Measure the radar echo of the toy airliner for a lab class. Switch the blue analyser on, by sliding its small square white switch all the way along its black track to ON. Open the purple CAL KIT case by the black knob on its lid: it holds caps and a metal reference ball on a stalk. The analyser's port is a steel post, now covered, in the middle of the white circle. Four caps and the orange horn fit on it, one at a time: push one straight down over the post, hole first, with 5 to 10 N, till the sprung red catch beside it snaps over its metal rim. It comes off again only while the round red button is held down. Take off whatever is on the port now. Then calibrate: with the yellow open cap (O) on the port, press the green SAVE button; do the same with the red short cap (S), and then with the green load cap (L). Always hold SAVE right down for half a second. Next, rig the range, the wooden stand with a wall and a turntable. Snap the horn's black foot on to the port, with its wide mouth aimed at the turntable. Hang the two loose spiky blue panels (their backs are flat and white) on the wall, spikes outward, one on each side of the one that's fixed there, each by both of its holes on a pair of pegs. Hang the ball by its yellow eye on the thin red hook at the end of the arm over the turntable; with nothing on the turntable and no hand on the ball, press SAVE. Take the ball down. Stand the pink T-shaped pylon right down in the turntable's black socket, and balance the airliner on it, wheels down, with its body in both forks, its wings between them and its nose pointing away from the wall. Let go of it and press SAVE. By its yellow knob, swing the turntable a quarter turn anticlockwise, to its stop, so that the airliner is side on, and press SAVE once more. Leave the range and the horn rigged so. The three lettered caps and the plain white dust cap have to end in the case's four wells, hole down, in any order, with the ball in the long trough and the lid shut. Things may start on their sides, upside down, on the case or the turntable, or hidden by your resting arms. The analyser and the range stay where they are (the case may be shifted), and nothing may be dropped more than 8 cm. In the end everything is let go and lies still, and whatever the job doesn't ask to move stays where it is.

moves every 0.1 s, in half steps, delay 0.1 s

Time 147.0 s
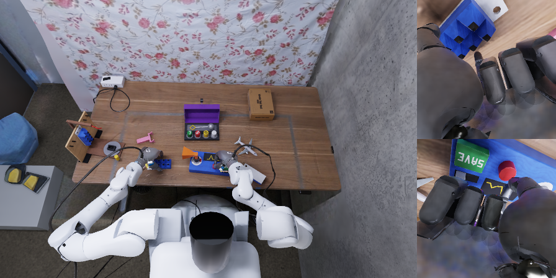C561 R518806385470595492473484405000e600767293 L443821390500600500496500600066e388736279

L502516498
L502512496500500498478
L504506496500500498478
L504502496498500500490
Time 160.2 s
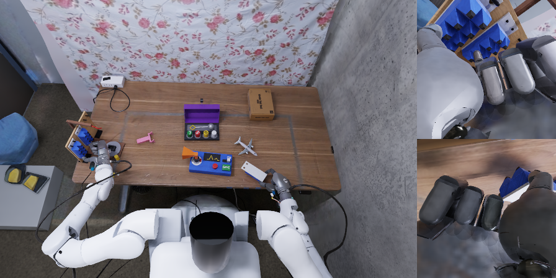C561 R583812367460588527442498418050e607737234 L350798396402501520520500598061e387732274

hold
R485488509495496508490 L528488502501510494500
R469478519489492517490 L557478505503518490500
R465466533489490517490 L571468508503522488500
R480474526495494510490 L545478506501514494500
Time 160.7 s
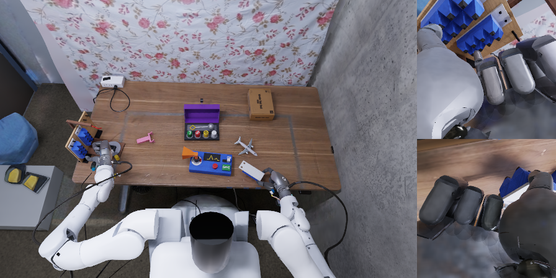C561 R578811368451585520446488417050e608737237 L357796397404505528528497596061e386729271

R478474526495494510490 L545476504501514494500
R470474525489494515490 L559476505503520490500
R463464533489492517490 L571470508505524488500
R478474524495494510490 L542480502501514492500
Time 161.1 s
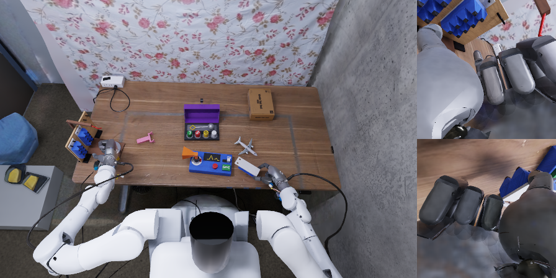C561 R573806372442581511451477416050e611740242 L368792398409511540539494592061e385725267

R478476524495494510490 L544478502501514492500
R470476525489492515490 L559474505503518490500
R465468533489490517490 L571470508503522488500
R482478526495494510490 L545480504501514492500
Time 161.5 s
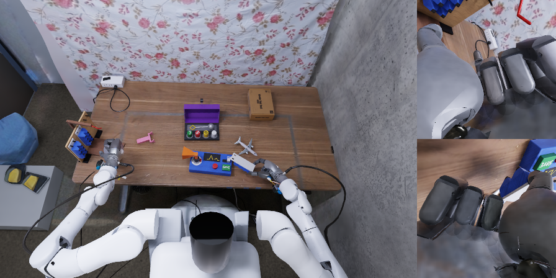C561 R566801376433574502459466415050e614743249 L379787399415516551549489586061e385723264

R480480524493496511490 L545478504503514494500
R470478523487494515490 L557478505503518490500
R462468531490490519490 L571472506503522488500
R478480524495494510490 L545478504501514492500
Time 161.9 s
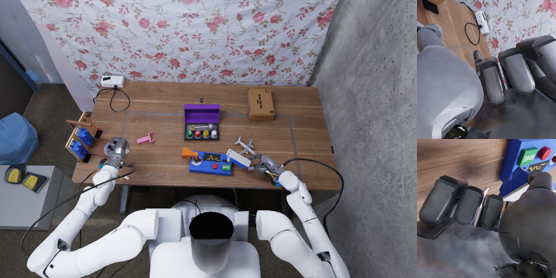C561 R560796380426567494467456417050e616746257 L390783400423520561559485580061e385721262

R480482522493496511490 L545478504503514492500
R470478523487494517490 L557476505503518490500
R464470531488490519490 L571470508503522488500
R478482524493494511490 L545478506501514494500
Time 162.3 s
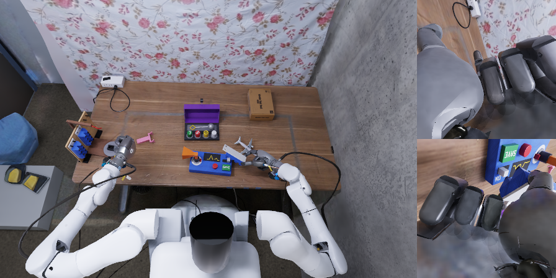C561 R554792384419558486476447419050e617749266 L400779401432525570566479572061e385720261

R478482522493494511490 L545478506503514494500
R468478523489492515490 L561476505503518490500
R464470531487492517490 L573470508503522488500
R478482522493496511490 L547478508503516492500
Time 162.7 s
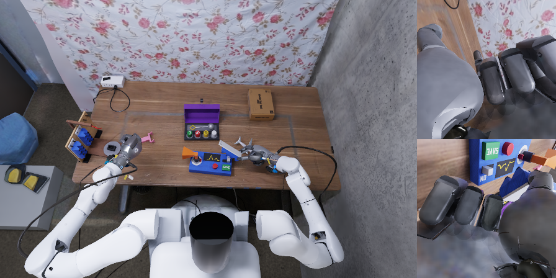C561 R549788387416550479485441421050e618751275 L409775402441527576571474565061e385719261

R478482522493494513490 L547478508503516494505
R468478523487492517490 L559474507503518490505
R462472531488492519490 L573468510503522488500
R476482522493494511490 L549476508503516494500
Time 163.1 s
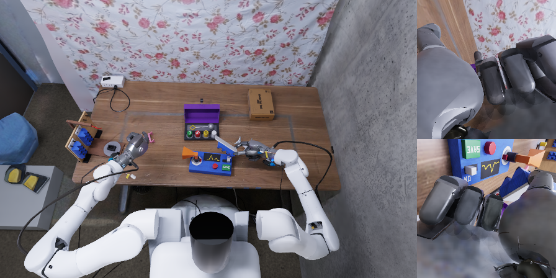C561 R543783392412537471496433426050e617753285 L421771403454530584577467554065e384719263

R476482520493494511490 L547476508503516494500
R468478523487492517490 L559474507503518490500
R460472527488492519490 L571470510503522488500
R476482522491494511490 L549482506501514494500
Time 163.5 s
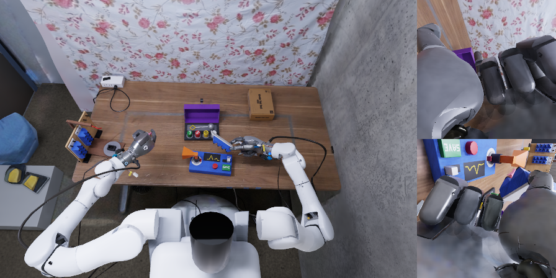C561 R537779396410525464507428431050e615755295 L432766405467531589581461544065e384719267

R476480520491494513490 L547480508503514494500
R468476525489494517490 L561476507503520490500e498510526
R460472527488492519490 L571470508505524488500e499512534
R475482518491494511490 L545480508503514492500
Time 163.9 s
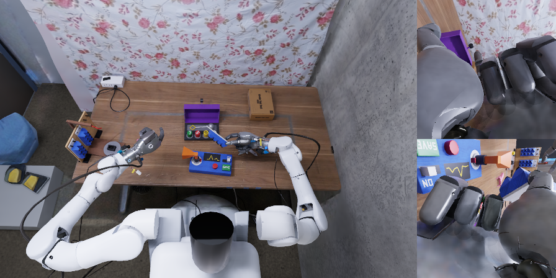C561 R531774400410513459518425437050e611756304 L443762406480531593583455533065e383719272

R476482520491494513490 L547480508501514494500
R468478523487492517490 L561476507503518490500
R460472527486490519490 L573468508505524488500e500512544
R476482520491494511490 L547482506501516494500e504526524
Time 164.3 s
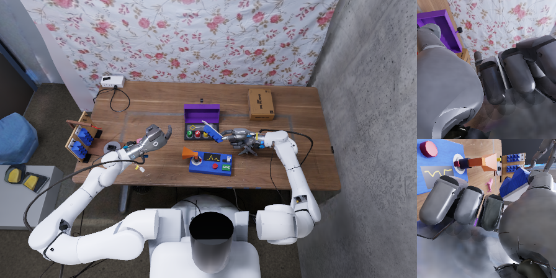C561 R525770403411500454530423444050e607757312 L454758407493530595583449522065e382719278

R476482520493494513490 L545478510503514492500
R468476523489492517490 L557472509505518490500
R460470527486490519490 L571472508503522490500
R476480520491494511490 L547482506501514494500e508536527
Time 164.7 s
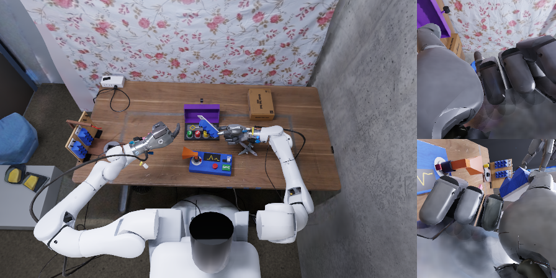C561 R519765407415487450541423451050e602757320 L465753408507529596581443512065e383722285

R476482520491496511490 L547480508503514494500e516558523
R468478521487494517490 L559470509505518488500
R462474523488490519490e474482548 L567464510505522488500
R475482518491494511490e489480537 L547478508503514492500
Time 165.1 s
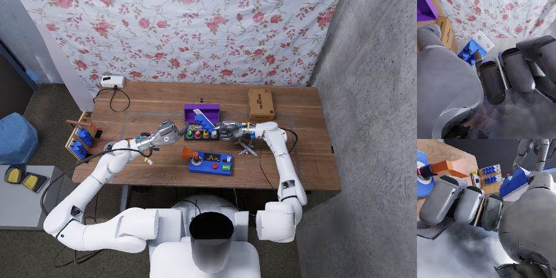C561 R513761411419474447551425459050e596757328 L476750409520527594579438501065e385729292

R481488518493496507490 L539480509503512492500e516536529
R481490516493496509490 L537484505501512494500e518534527
R479486514493494511490 L535482505501510494500
R485488511495496508490 L529484506503508494500
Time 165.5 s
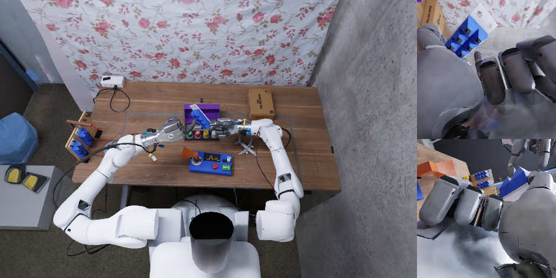C561 R508758414423466446558426465050e593754334 L484746410529525592575434494065e388735299

R489490509496498504490 L522490504502508496500
R491492507496498504490e501486516 L518492502500506498500
R491492507496498504490e501484516 L514490503502504498500
R493500507498498500490 L514492501502504496500
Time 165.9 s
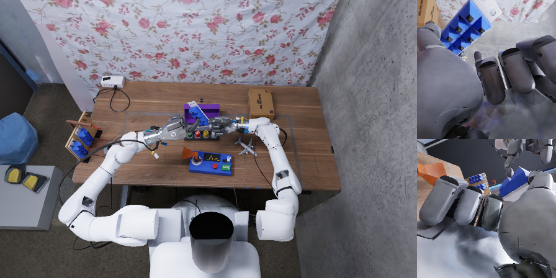C561 R506756415426460446562428467050e591753337 L487745411533523591573433490065e389737302

R493498507496498502490 L514496501502504498500
R493492507496496504490 L514494503502504498500
R494496504 L510494501
L504498500
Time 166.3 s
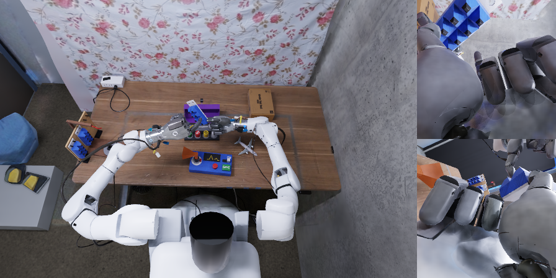C561 R504755417427458446564429470050e590751339 L490743411536521591572431488065e391739304

hold
hold
hold
L507506515498502500500
L513512531
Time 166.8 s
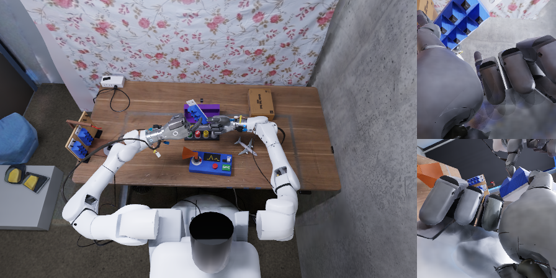C561 R504755417428458445564429470050e590751340 L491743411537521591571431487065e391739304

L511508531
L510504525498502500500
L510506521
L508504521
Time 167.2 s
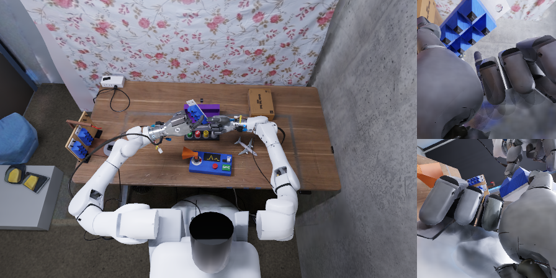C561 R504755417428458445564429470050e589751340 L493745416538523590571431488065e394742310

L507504515
L505504514
L505502512
L505502512
